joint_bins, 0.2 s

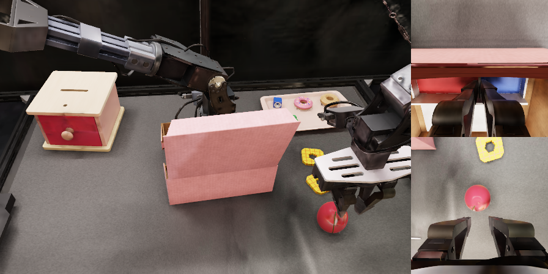R joints 5 -7 41 0 55 91, -25 -197 82, 0 -1 -100, 8 -100 1, 25. L joints 15 30 -3 1 62 -79, 119 10 24, 0 -1 -100, -8 100 -1, 3. Camera -314 55 530, 73 -6 -69, -8 -100 0

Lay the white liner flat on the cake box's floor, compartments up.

128 128 128 128 128 128 105 128 128 128 128 128 128 0
